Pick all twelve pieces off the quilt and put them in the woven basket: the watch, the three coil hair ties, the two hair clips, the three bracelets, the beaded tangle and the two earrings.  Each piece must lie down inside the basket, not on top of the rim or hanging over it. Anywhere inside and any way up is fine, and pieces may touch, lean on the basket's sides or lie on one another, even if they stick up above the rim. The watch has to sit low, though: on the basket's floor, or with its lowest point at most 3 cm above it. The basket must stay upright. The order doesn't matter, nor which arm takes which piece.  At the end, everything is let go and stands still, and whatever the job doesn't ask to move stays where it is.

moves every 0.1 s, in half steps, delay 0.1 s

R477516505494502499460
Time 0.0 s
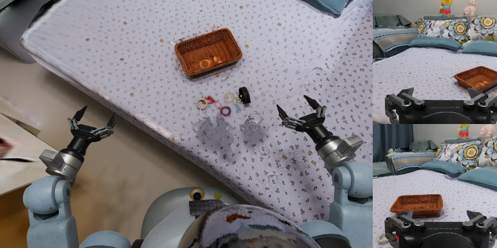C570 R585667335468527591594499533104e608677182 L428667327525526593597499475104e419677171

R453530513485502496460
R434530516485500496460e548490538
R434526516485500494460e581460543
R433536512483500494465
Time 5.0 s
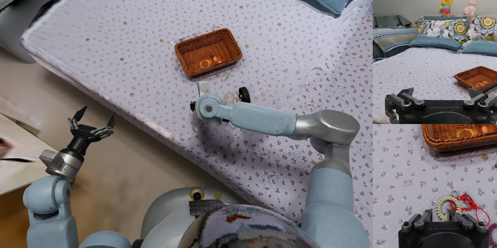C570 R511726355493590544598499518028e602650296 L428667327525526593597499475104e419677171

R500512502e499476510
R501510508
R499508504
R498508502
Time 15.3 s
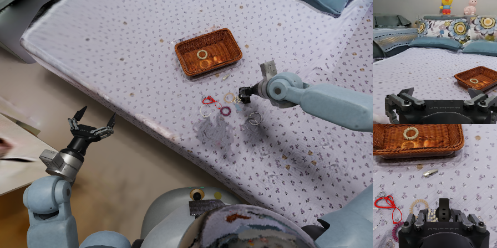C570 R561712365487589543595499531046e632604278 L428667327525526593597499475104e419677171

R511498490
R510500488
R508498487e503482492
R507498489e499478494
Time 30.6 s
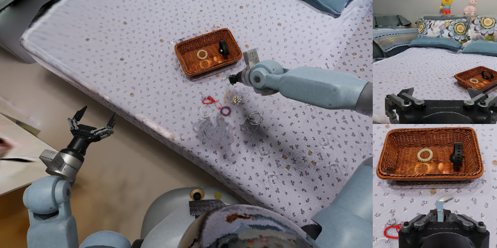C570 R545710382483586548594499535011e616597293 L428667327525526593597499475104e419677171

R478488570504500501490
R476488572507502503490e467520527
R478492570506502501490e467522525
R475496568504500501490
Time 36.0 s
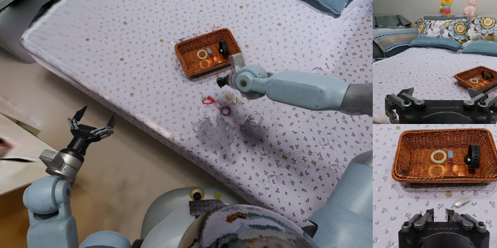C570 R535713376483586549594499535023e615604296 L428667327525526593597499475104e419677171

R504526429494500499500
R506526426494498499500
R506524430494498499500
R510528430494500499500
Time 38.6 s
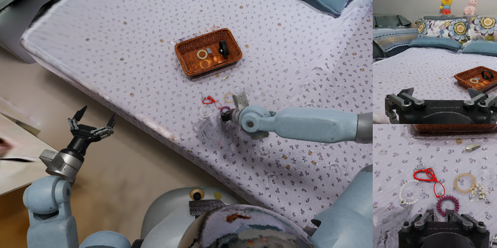C570 R539726344485589542594499535023e625613287 L428667327525526593597499475104e419677171

R497510508
R499510508
R497512508
R499512506
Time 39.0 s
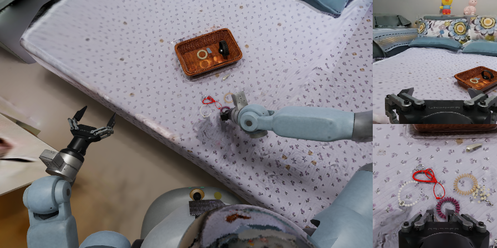C570 R539728346485589542594499535023e624614288 L428667327525526593597499475104e419677171

R498512502
R500512500
R500512500
R500512500
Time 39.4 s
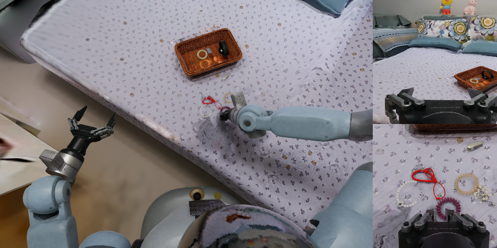C570 R539730346485589542594499535023e624615289 L428667327525526593597499475104e419677171

R500512500
R500512500
R500500500
R500500500
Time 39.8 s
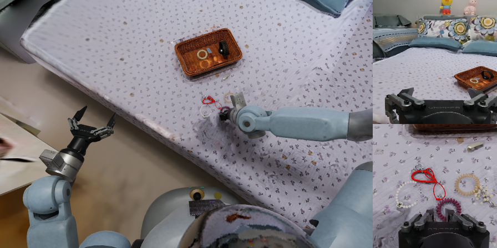C570 R538731347485589543594499535023e623616289 L428667327525526593597499475104e419677171

hold
hold
R500502500502500500477
R500502500502500500477
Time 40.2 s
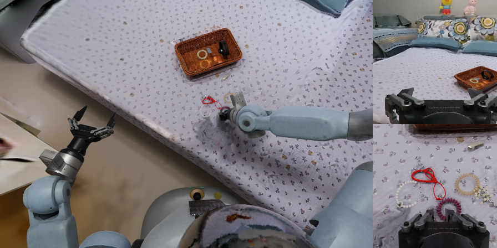C570 R538731347485589543594499535014e623615290 L428667327525526593597499475104e419677171

R500502498500500500487
R500502498498500500491
R500502498500500500492
R500502498500500500492
R500486498
R500472498
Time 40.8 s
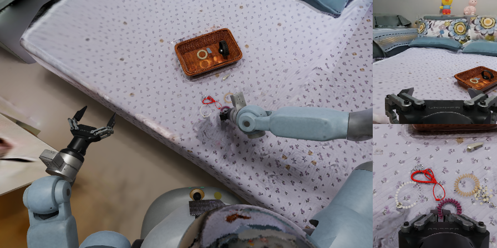C570 R538731346485589543594499535010e624615289 L428667327525526593597499475104e419677171

R498446502
R498430502
R497450505e516490484
R498482502e509504491
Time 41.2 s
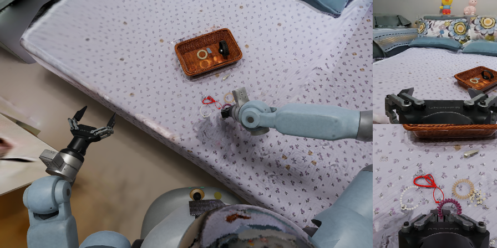C570 R538720347485589543594499535010e625611287 L428667327525526593597499475104e419677171

hold
hold
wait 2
R489492524
R479484548
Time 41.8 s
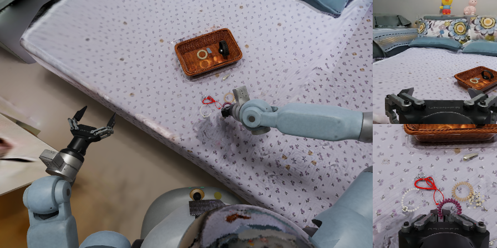C570 R538720347485589542594499535010e625611288 L428667327525526593597499475104e419677171

R471476567504500501492
R473474568
R475478564
R475476566e473502524
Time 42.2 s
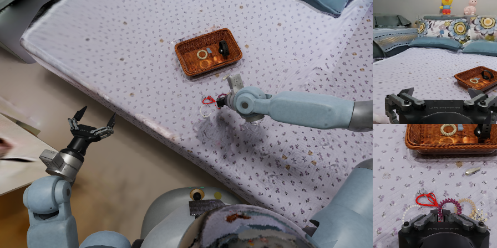C570 R532716359484589543593499536010e619611293 L428667327525526593597499475104e419677171

R475476566504500501492e473502522
R475478564
R475480562
R473476568
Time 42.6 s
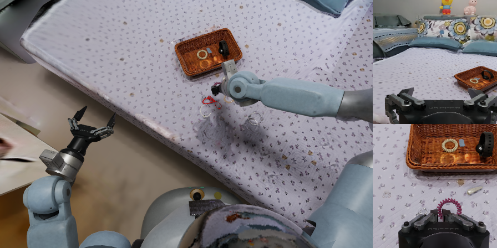C570 R527712371484588544593499536010e613611298 L428667327525526593597499475104e419677171

R473480568
R475482568504502501492
R475484568
R475490566
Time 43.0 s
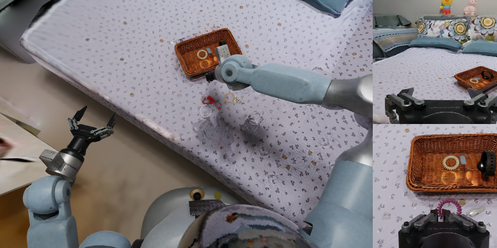C570 R521709384483587546593499536010e604610303 L428667327525526593597499475104e419677171

R475492566e447488526
R475494566502502502492e447488524
R480496570
R480500570
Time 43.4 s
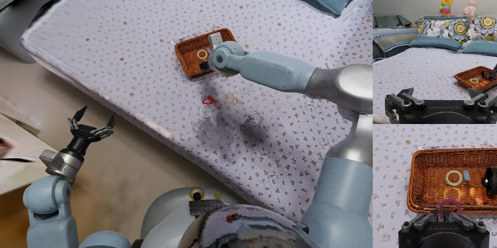C570 R515708397483587546593500536009e594610307 L428667327525526593597499475104e419677171

R479510566504502499492
R479518564
R480530557e438516517
R484534557502500502492e436520515
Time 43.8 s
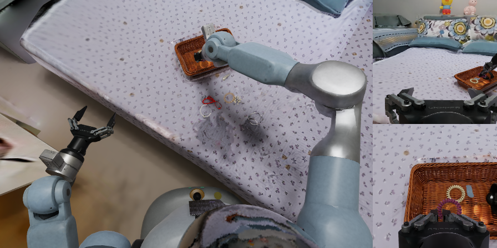C570 R510711407482586547593499536009e584613311 L428667327525526593597499475104e419677171

R491538548
R497536539
R494532529
R497516519
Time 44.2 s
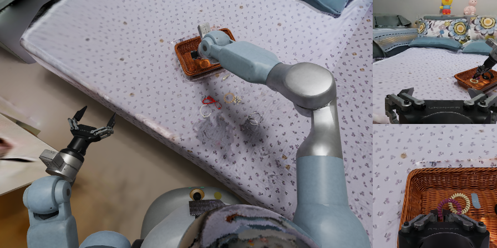C570 R507719416482586548593500536009e573618313 L428667327525526593597499475104e419677171

R500514512
R496516513
R493518511
R497514508
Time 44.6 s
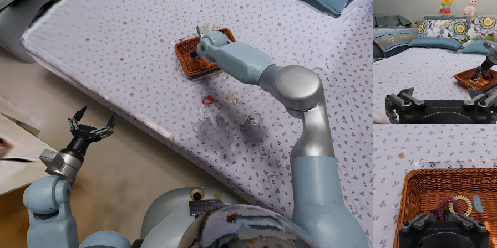C570 R507722418482586548593500536009e569621313 L428667327525526593597499475104e419677171

R499512510
R497512508502502500492
R495512509
R495510507
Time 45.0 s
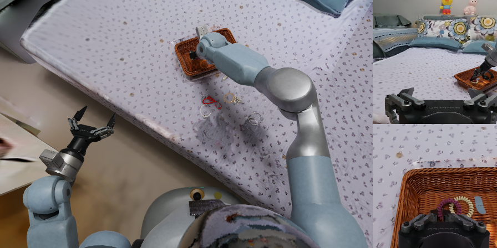C570 R506725420482586549594499535009e566624313 L428667327525526593597499475104e419677171

R497504505500500500514
R498500502500500500514
R498500502500498500511
hold
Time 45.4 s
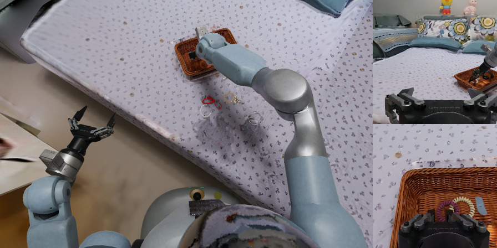C570 R506726420482586549593499536022e565625313 L428667327525526593597499475104e419677171

hold
hold
hold
hold
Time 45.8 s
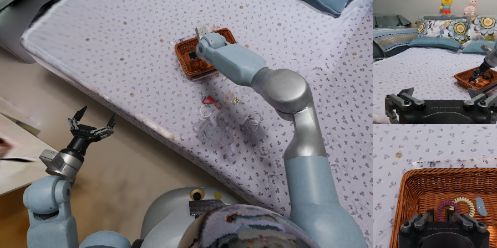C570 R506726420482586549593499536022e566624313 L428667327525526593597499475104e419677171

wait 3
R508476487
R517452475
R518438469
R513440464498500500500
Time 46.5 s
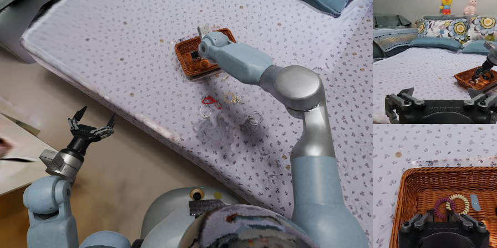C570 R510719417483586549594499535022e573619313 L428667327525526593597499475104e419677171

R514450456496498501506
R518452455498498500505
R527464450
R522472444
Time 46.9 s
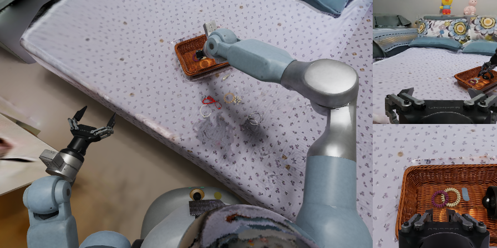C570 R515710408484587547594499535026e585610310 L428667327525526593597499475104e419677171

R526484440e550458481
R528490439498498500500e546458479
R534500439
R534506441496500499500
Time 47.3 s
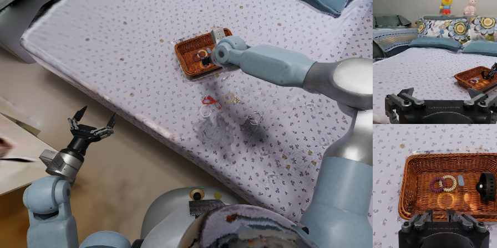C570 R520708398483587547593499536026e594604307 L428667327525526593597499475104e419677171

R532512439
R530512443
R532518443
R532522441498498500500
